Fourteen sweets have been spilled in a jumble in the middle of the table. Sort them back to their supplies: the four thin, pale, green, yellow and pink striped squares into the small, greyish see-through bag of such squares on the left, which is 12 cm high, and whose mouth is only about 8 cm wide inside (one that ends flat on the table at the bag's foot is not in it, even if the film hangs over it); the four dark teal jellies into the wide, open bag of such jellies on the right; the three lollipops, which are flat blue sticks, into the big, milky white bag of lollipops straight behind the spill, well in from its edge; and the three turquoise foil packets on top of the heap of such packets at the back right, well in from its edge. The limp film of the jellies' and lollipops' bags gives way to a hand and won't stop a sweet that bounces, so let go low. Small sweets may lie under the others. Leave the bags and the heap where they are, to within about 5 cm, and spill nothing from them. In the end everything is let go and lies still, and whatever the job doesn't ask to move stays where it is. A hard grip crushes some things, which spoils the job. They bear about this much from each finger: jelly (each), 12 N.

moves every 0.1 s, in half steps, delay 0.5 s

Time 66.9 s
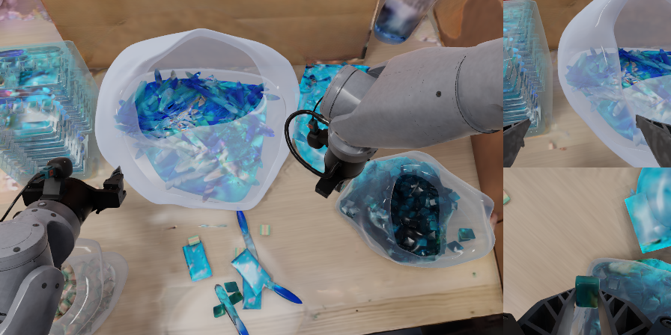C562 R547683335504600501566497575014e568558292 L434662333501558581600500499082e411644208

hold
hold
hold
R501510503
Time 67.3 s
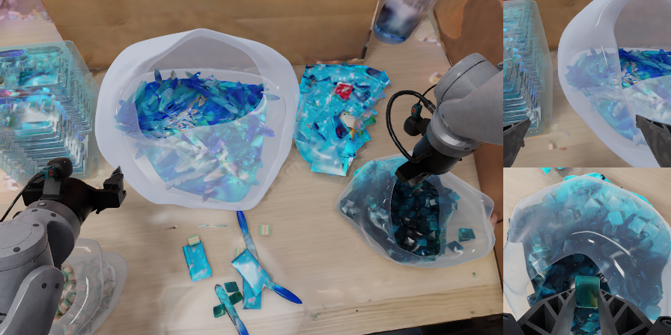C562 R576681334500600500586500551014e584557285 L434662333501558581600500499082e411644208

R502522501
R501532496
R501534496
R501524498
R503524499
R502528501
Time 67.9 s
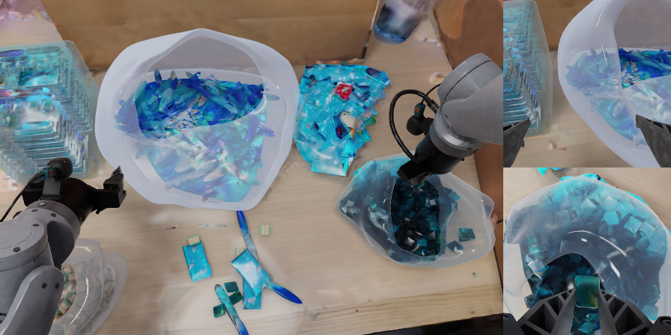C562 R577681335500600500586500551014e584557285 L434662333501558581600500499082e411644208

R501534498
R501534498
R501524498
R501518496
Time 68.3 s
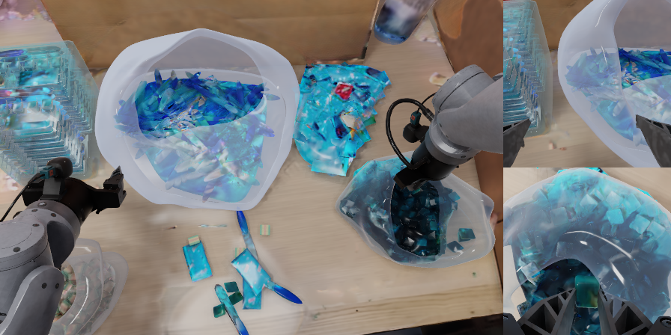C562 R577686335500600500586500551014e584561287 L434662333501558581600500499082e411644208

R500518500
R501516498500500500517
R501510498500500500516
R497464497500500500510
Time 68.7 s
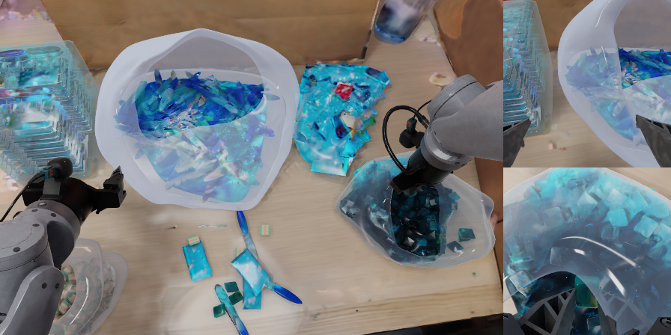C562 R577692335500600500586500550014e583565288 L434662333501558581600500499082e411644208

R493422497
R474402496503500499494
R459406491503500499495
R469444492
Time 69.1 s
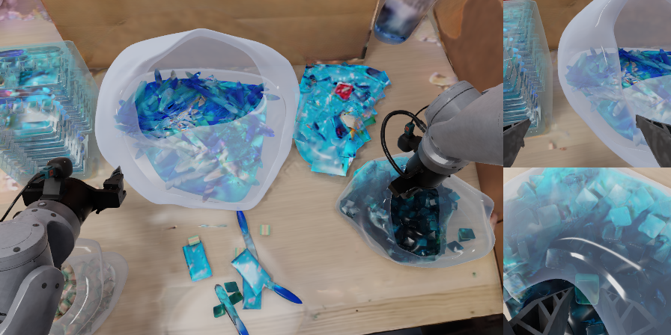C562 R577695335500600500586500551025e583565289 L434662333501558581600500499082e411644208

R489478500
hold
R503502497
R503502497
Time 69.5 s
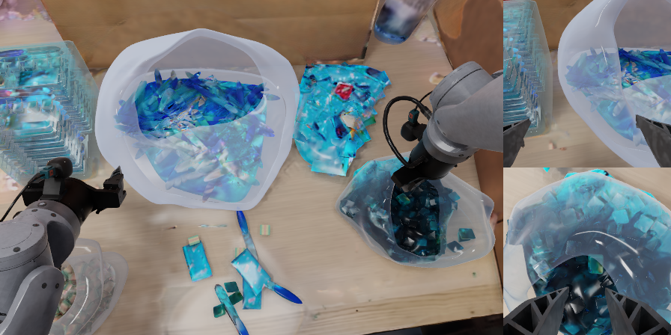C562 R573681333500600500587500550027e584557285 L434662333501558581600500499082e411644208

R503502497
hold
hold
hold
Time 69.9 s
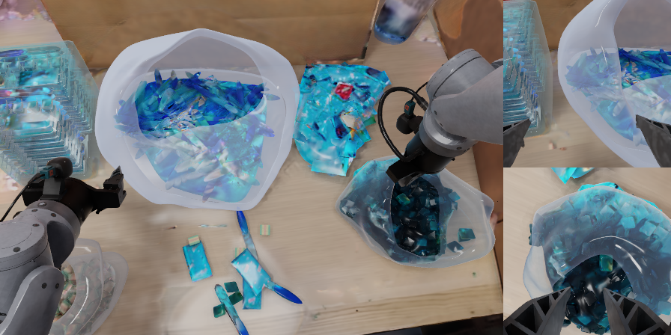C562 R571676333500600501586500550026e583553282 L434662333501558581600500499082e411644208

L507502503500502500500e501502503
L529508509499508497500e504504512
L559518518498516493500e510510525
L590526528497524490500e517514539
L621530531496530488500e523516553
L650530529496538488500e527516566
L673528523495548490500e531512576
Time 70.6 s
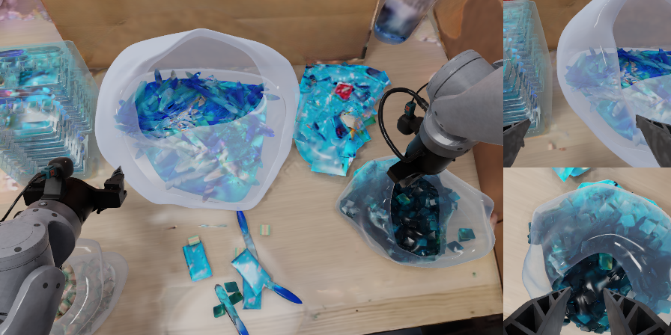C562 R571676332500600501586500550026e583553282 L436663333502558581600500497082e411644209

L692528513495554492500e533508587
L704528498494560498500e536500597
L705528479495566502500e540492603
L695532458493568508500e543482606
